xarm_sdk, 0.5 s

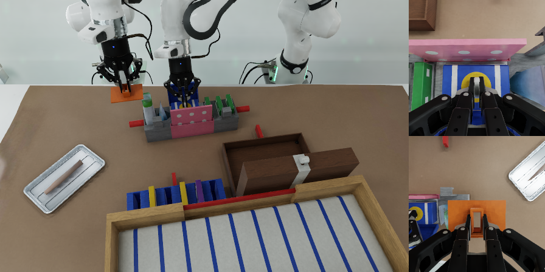R 399 -254 240, 25 4 -97, 18 -98 0, 20. L 353 -76 122, 48 8 -87, 16 -99 0, 8. Camera 1060 -13 860, -60 1 -80, 1 100 0
right.set_servo_cartesian([398.9, -253.7, 240.1, 179.8, -14.6, 10.2])
right.set_gripper_position(197)
left.set_servo_cartesian([352.7, -76.4, 121.7, -179.8, -29.3, 9.3])
left.set_gripper_position(79)

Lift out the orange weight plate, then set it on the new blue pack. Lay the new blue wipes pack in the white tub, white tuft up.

right.set_gripper_position(0)
left.set_servo_cartesian([353.2, -74.4, 121.4, -180.3, -29.4, 10.0])
left.set_gripper_position(1)
